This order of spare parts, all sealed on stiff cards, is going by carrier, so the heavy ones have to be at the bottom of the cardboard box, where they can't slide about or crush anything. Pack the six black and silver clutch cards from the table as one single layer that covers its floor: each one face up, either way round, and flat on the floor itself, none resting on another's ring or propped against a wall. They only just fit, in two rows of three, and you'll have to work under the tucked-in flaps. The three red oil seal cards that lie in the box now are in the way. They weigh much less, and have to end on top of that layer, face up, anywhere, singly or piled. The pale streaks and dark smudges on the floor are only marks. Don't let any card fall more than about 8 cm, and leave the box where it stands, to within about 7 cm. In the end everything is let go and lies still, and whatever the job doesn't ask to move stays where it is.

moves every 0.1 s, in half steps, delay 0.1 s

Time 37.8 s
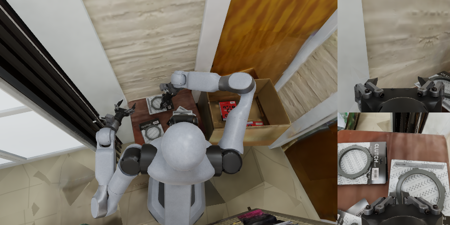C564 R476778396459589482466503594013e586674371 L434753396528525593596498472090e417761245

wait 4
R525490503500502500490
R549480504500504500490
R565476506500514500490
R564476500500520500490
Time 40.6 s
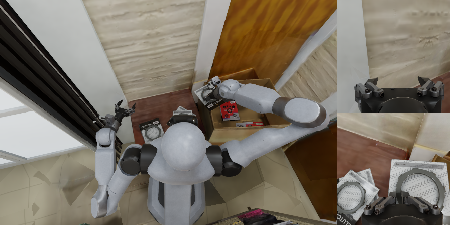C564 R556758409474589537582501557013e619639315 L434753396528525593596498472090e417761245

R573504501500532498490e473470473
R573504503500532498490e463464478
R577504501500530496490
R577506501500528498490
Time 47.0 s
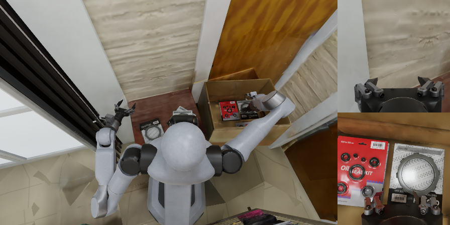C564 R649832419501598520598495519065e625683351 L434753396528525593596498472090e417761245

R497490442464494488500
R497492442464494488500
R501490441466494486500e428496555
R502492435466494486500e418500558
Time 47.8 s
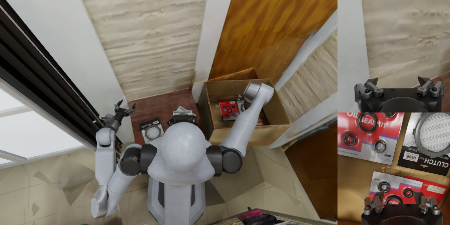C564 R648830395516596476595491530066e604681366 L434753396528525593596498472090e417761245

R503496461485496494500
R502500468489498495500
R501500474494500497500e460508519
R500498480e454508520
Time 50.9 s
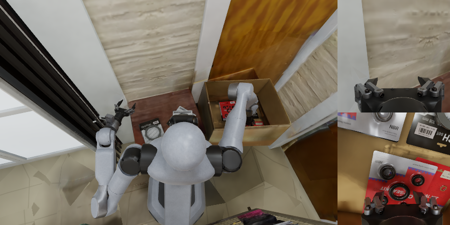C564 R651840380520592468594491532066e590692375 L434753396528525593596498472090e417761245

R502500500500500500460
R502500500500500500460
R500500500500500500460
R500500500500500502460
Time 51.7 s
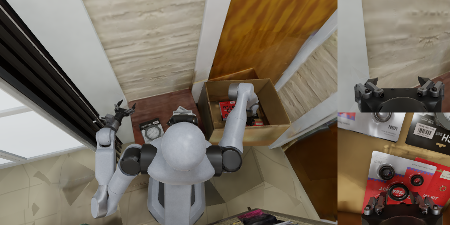C564 R651839380520593468594491532048e590691375 L434753396528525593596498472090e417761245

R495450511
R492454513
R493474509
R496490502
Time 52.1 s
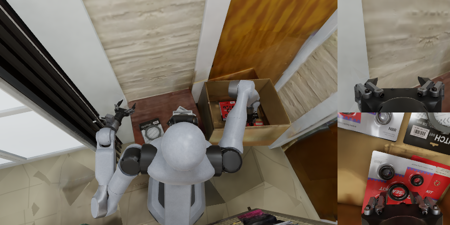C564 R650831381520593468594491532048e588685374 L434753396528525593596498472090e417761245

R498496498
hold
hold
hold
hold
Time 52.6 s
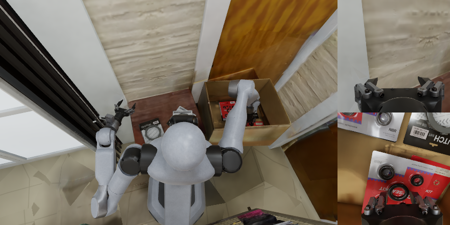C564 R650831382520593468594491532048e588685374 L434753396528525593596498472090e417761245

R505500522500488500490
R509502545498476502490
R509506555498466502490
R508506553498462500490
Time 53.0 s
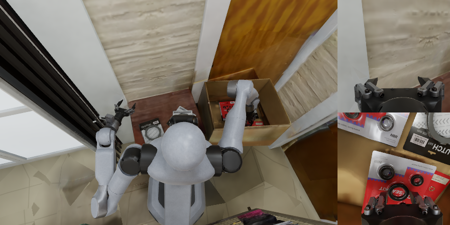C564 R650831387523592469590492543048e587686375 L434753396528525593596498472090e417761245

R505506544498460500490
R507504541498460502490e504500500
R509504537496462502490e512496497
R505504542498462504490
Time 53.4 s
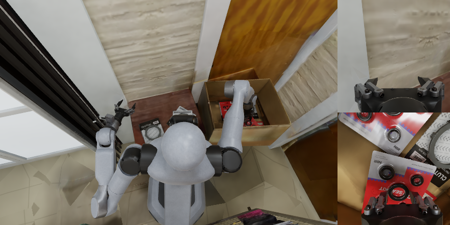C564 R651831395530592474574494567048e584688376 L434753396528525593596498472090e417761245

R503504542500460502490
R504504536498462500490
R504506530496462502490e512498497
R508506531496460502490e519494494
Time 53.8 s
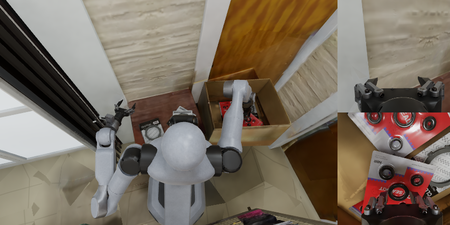C564 R651832403535592482552497586048e583688376 L434753396528525593596498472090e417761245

R502504536500462504490
R503504538500462502490
R504502534496462500490
R506504534496462500490e514500496
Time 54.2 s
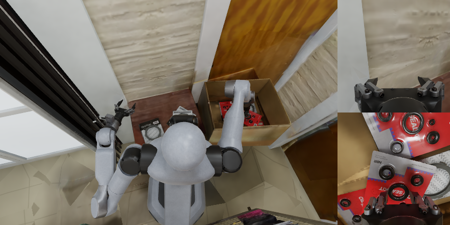C564 R652833409538592491525499597048e584687375 L434753396528525593596498472090e417761245

R507504537498462502490e523498493
R503504540498464504490
R506502546498462502490
R507504543498460502490
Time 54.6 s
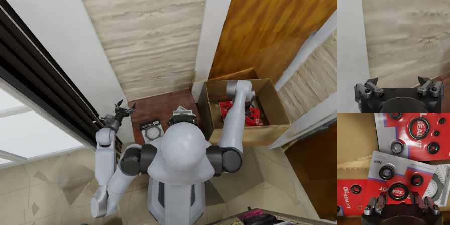C564 R652833416538593500497502600048e586688375 L434753396528525593596498472090e417761245

R509506539498466502490e520510496
R508506535498472500490e524508495
R504506534500480502490
R498506520500488502490
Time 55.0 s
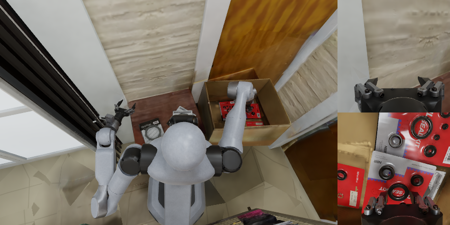C564 R653834423536593507474503596048e588690375 L434753396528525593596498472090e417761245

R503508512
R505512509500496500490
R503514510e520512496
R501516506e521510493
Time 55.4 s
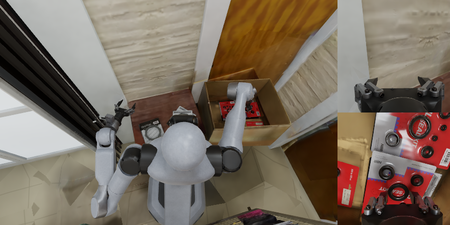C564 R653835425536593508469504595048e589692375 L434753396528525593596498472090e417761245

R500516504
R500518502
R502512500
R502506500
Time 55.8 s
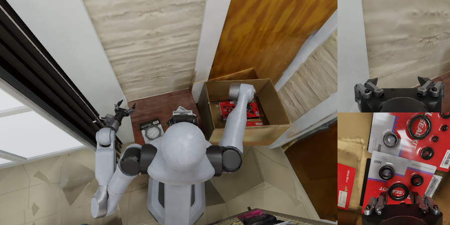C564 R653838426536593509469503595048e591694375 L434753396528525593596498472090e417761245

hold
hold
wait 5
R500500498500500500516
R500500498500498500516
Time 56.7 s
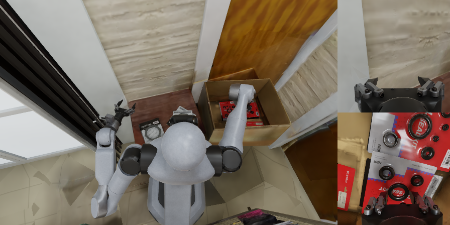C564 R653838426536593509469503595048e591695375 L434753396528525593596498472090e417761245

R500498500500498500514
R500498500500500500505
R500470500
R500442502e509444489
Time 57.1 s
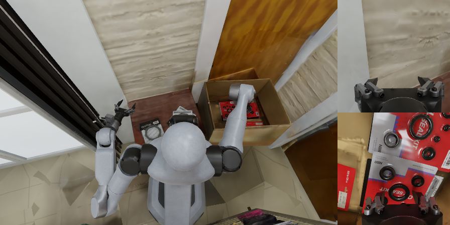C564 R653838426535593509469503595062e591693374 L434753396528525593596498472090e417761245

R498408502e506416481
R492394499
R485384494
R481382490
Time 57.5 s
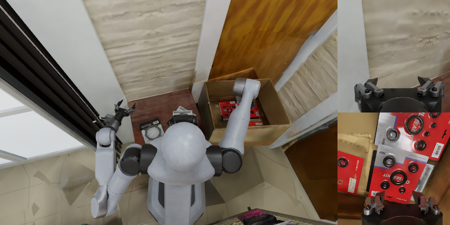C564 R653820426536593509469503595062e592678371 L434753396528525593596498472090e417761245

R472382485
R468384482e494396446
R455388479e495400438
R445394480
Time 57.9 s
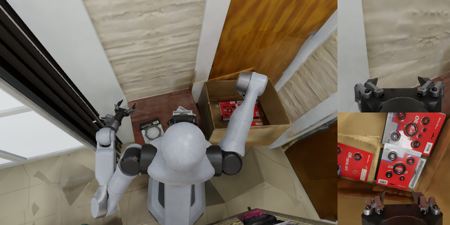C564 R648796423536593508469504595062e588657362 L434753396528525593596498472090e417761245

R431402478
R423408477
R419426478e494434434
R421440477e510446434
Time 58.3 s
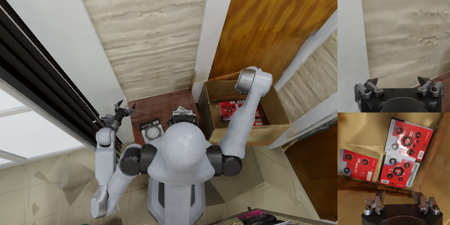C564 R635777418536593508469503595062e582641351 L434753396528525593596498472090e417761245

R419458482
R426466485
R432474484500500502500e512476462
R431476482498500504500e530482462
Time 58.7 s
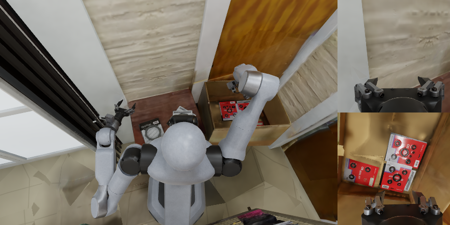C564 R620768414536593508469503595062e581633341 L434753396528525593596498472090e417761245

R425482483499502510500
R424484487499502510500
R430488484499502508500
R428490487499504508500e526498483
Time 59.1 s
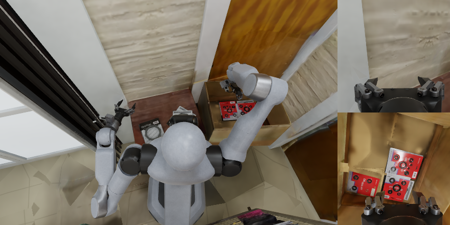C564 R605765411530595507471502596062e584630336 L434753396528525593596498472090e417761245

R428494485497504508500e539502485
R424498485497504512500
R424498485497504512500
R428498485499504512500
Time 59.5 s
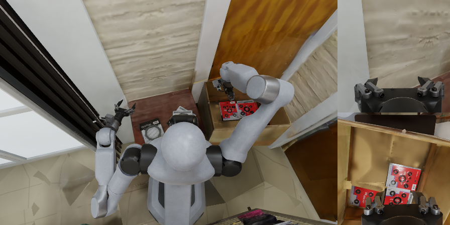C564 R591764408523597504475502597062e588630334 L434753396528525593596498472090e417761245

R428500487499504510500e518504498
R428500485497504510500e522508501
R426504485496504515500
R428506485497504512500
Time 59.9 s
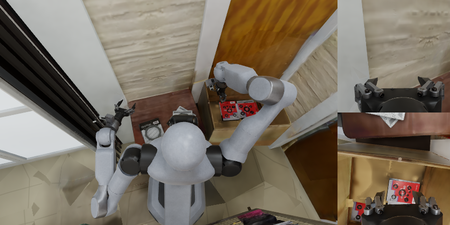C564 R576763405515599502479502598062e590631333 L434753396528525593596498472090e417761245

R429508482497504512500
R427510483497504512500
R430514484497506512500e512514515
R430516484497504510500e512516519
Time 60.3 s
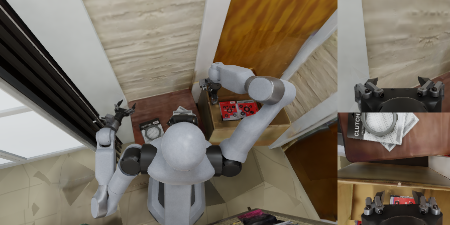C564 R561764402506600499483501599062e590631335 L434753396528525593596498472090e417761245

R429520482497504512500
R430520484497504512500
R431524482497504510500
R432526484497504510500
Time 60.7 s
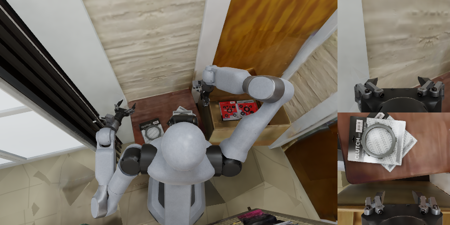C564 R546767399497600498487502599062e591634338 L434753396528525593596498472090e417761245

R433528482497504510500
R436530484497504508500
R435534482497502506500
R442532485499502506500
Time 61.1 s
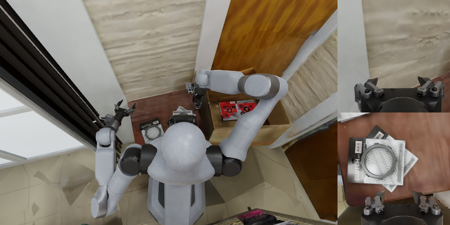C564 R533772396489599496491503600062e590637343 L434753396528525593596498472090e417761245

R462522488
R471520489498500502500
R471520491498500502500
R473520493
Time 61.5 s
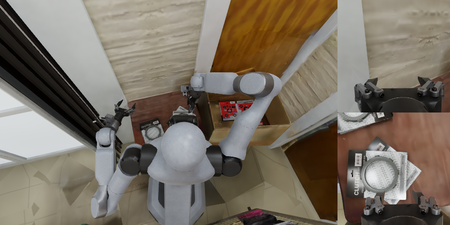C564 R524776394486599495492503600062e587640348 L434753396528525593596498472090e417761245

R482512498500500502500
R484510498
R486510498
R488510497
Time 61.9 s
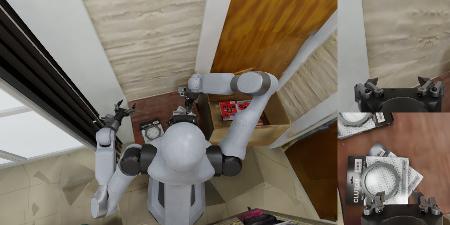C564 R520779393485599495492504600062e586641350 L434753396528525593596498472090e417761245

R488510497
R488510497
R486508498
R490506499
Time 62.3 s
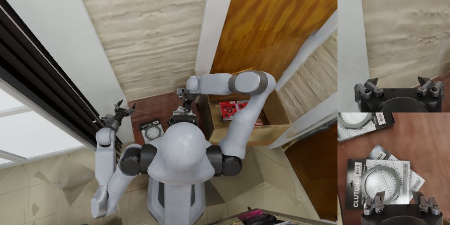C564 R518780393485599495492504600062e584642352 L434753396528525593596498472090e417761245

R496504500
hold
hold
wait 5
R498518502498500500471
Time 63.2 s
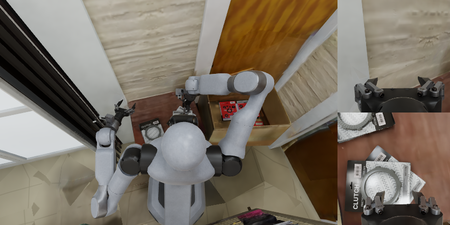C564 R517781392485599495492504600062e583643353 L434753396528525593596498472090e417761245

R496532502498500500471
R496536500498500500478
R498528498498500500494
R498522500
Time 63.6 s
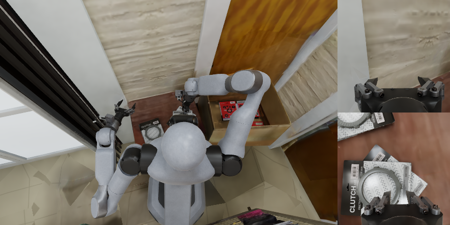C564 R517787393485599494492505600034e582646356 L434753396528525593596498472090e417761245

R498518500
R496516500e507516511
R498514498e509516511
R496512500
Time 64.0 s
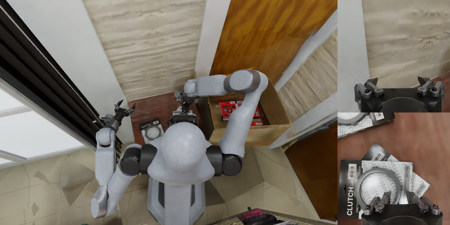C564 R516790392485599494492505600034e582649358 L434753396528525593596498472090e417761245

R498512500
R498508500
R498504500
R498504500
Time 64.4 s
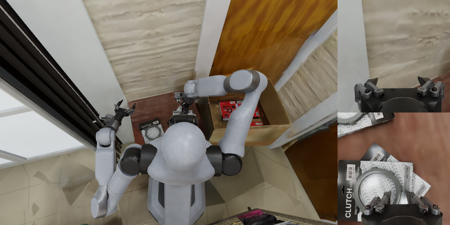C564 R516792393485599494492505600033e582650359 L434753396528525593596498472090e417761245

R498504500
R498504498
R498504498
R498504498
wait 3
R500504498
hold
R498504498
R498504498
R498504498500500502466
R498504498500500502466
R499502494498500500477
R502498496498500500487
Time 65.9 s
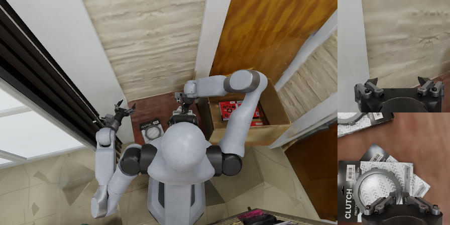C564 R516792393485599494492505600013e582650359 L434753396528525593596498472090e417761245

R502496498500500500487
R502496498500500500487
R502478498
R502458500
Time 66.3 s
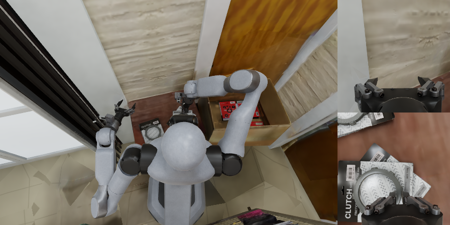C564 R516792392485599494492505600013e583650359 L434753396528525593596498472090e417761245

R503440506
R505434505
R507442505
R507450505
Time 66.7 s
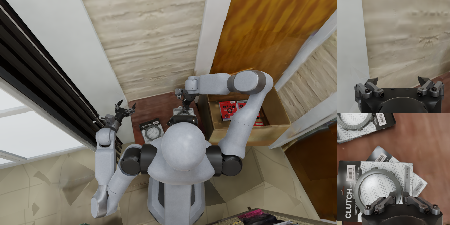C564 R517781392485599493492506600013e584645354 L434753396528525593596498472090e417761245

R504470503
R500486504
R500496502
R498496502
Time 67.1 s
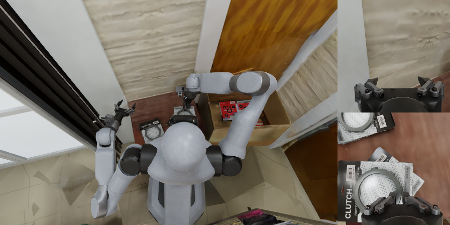C564 R518777392485599494492505600013e585642351 L434753396528525593596498472090e417761245

R498496502
R500496502
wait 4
R512474503
R527450505
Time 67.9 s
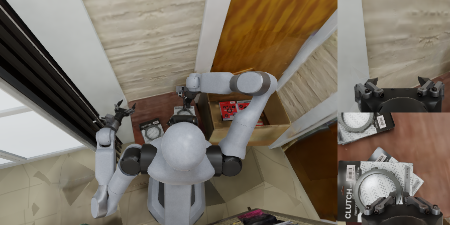C564 R518776392485599493492505600013e586641349 L434753396528525593596498472090e417761245

R546424515
R560414515
R573416523504500500490e524460431
R581426522e518466435
